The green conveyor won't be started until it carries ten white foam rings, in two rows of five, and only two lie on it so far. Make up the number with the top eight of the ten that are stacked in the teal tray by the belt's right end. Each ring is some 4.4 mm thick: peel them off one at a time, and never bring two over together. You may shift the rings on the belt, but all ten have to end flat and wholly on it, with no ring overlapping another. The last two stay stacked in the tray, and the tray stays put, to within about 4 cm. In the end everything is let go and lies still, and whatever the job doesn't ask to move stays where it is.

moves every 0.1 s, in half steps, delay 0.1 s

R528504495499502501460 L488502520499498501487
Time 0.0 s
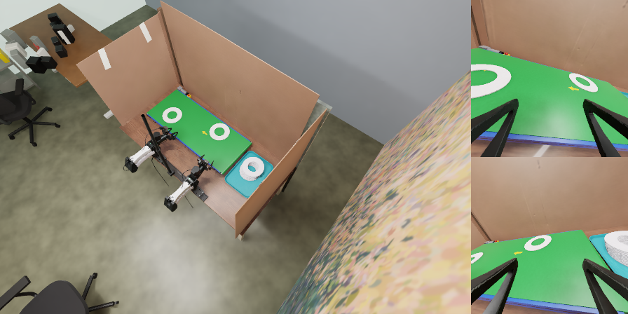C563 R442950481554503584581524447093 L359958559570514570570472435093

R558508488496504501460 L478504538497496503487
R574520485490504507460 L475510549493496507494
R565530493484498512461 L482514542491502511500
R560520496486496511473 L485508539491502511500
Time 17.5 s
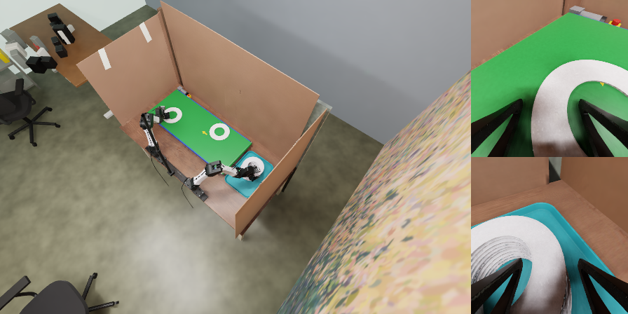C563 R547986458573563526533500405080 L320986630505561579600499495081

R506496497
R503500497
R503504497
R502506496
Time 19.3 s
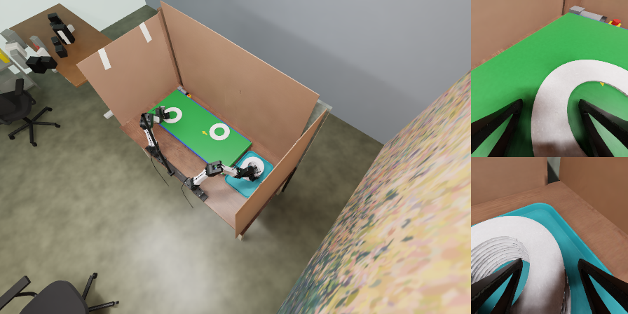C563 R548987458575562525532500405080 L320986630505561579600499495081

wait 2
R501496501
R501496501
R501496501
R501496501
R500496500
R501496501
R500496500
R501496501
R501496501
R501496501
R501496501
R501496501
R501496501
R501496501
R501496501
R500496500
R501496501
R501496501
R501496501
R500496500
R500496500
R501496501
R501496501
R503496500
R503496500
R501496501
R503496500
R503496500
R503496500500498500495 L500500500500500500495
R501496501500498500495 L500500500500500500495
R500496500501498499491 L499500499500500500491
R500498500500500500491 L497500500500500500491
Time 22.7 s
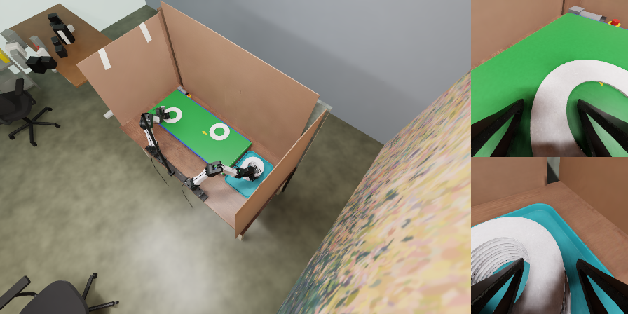C563 R548987458574562525532500405074 L320986630505561579600499495075

R499500499500500500491 L497500500500500500491
R500500497500500500491 L497500500500500500491
R499500499500500500491 L499500499500500500491
R499500499500500500491 L500500500500500500491
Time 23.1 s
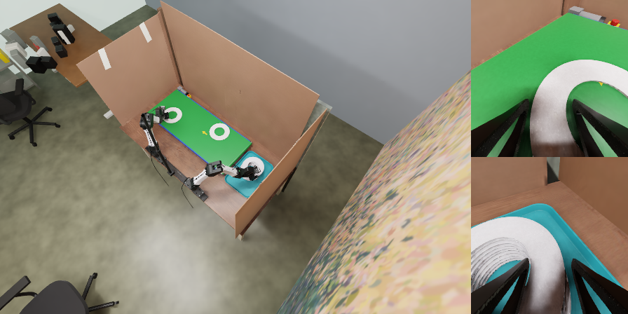C563 R548987458574562525532500405059 L320986630505561579600498495061

R499500499500500500491 L500500500499500501491
R499500499500500500491 L499500499499500501491
R499500499500500500491 L497498500499500501491
R500500500500500500491 L497498500500500500491
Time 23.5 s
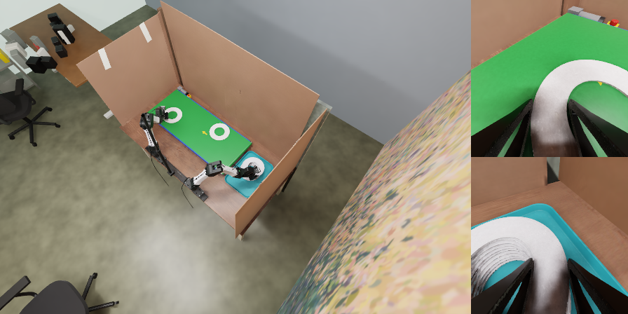C563 R548987458574562525532500405050 L321986630505561579600498494052

R500500500500500500495 L499498501500500500495
R500500500500500500495 L500498500499500501495
R499500499500500500495 L500498500499500501495
R500500500500500500506 L499498501499500501506
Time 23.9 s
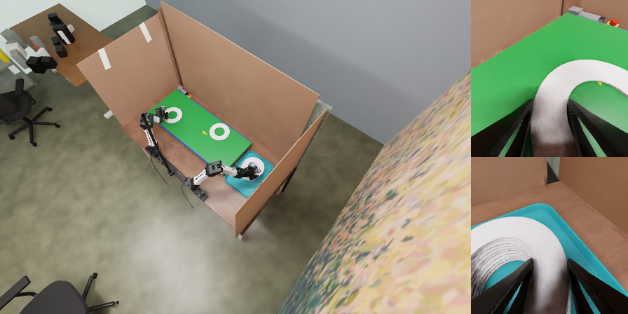C563 R548987458574562525532500405049 L321986630506561579600498494051

R500496500 L497496500
R500492500500500497500 L497494500500500500500
R500484500500500494500 L499490501503500500500
R500478500502500493500 L499486501
R497470500502500493500 L499482501506500500500
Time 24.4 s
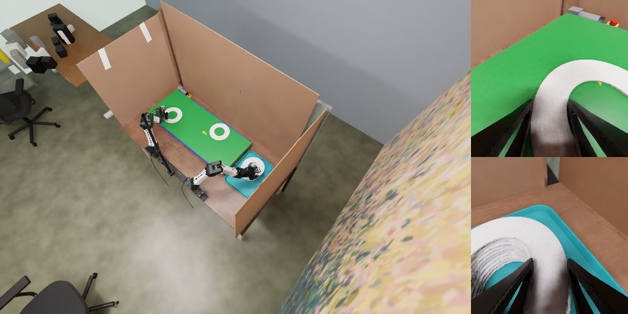C563 R549986458575561525532500405049 L321986630506561579600498494051

R493464498502500493500 L499476501508500500500
R493448498502500496500 L499464501508500500500
R496436498500500500500 L499454501508500500500
R491434505498500504500 L500438503506500500500
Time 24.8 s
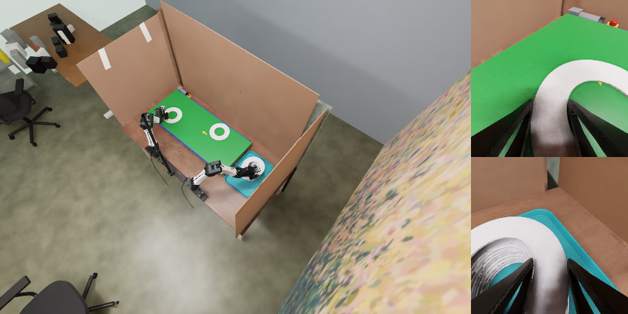C563 R548983458575561525532500405049 L321986630505560579600498495051

R494428514500500500500 L500422506504500499500
R495422518 L504406504506500500500
R492422524502500493500 L510394507511500500500
R497438520502502493500 L510398519518500499500
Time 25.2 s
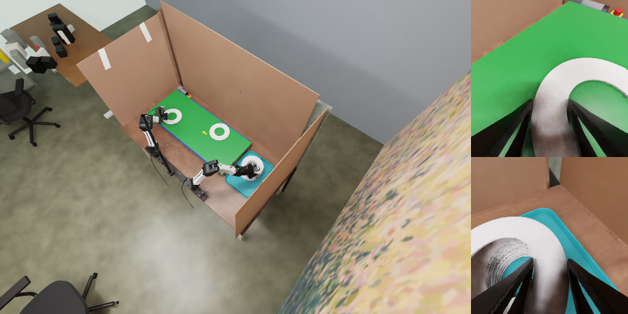C563 R545977459572565525532500405049 L320985624504568573600499495051

R504452510502502493500 L509404533523502498500
R507466504502504493500 L511418534521502496500
R507472502502504496500 L511426531521502496500
R507472502502504496500 L511426531521502496500
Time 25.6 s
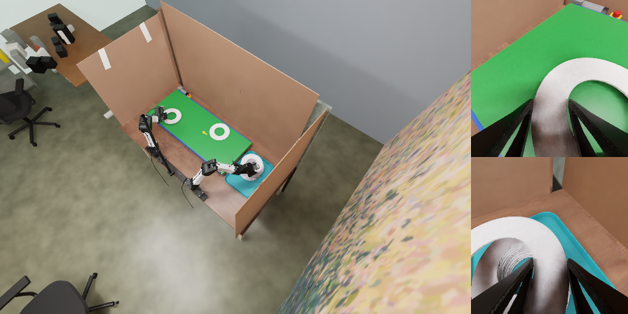C563 R544974460572564526533500406049 L320982623503568573600500496051

R507470502503504494500 L511426531521502496500
R506472503502502493500 L511434529518502496500
R503478503 L508456517511502497500
R503488503 L505484509
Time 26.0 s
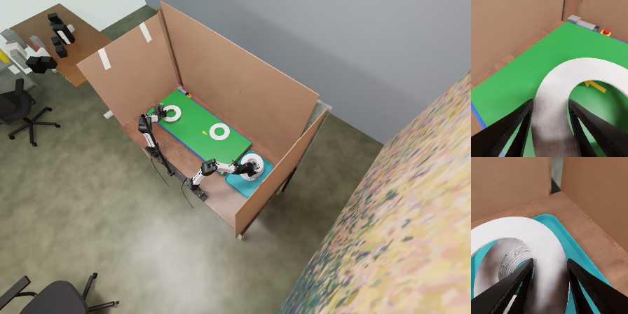C563 R544972460573563525532500405049 L320974627503562578600500496051

R503496500
hold
hold
hold
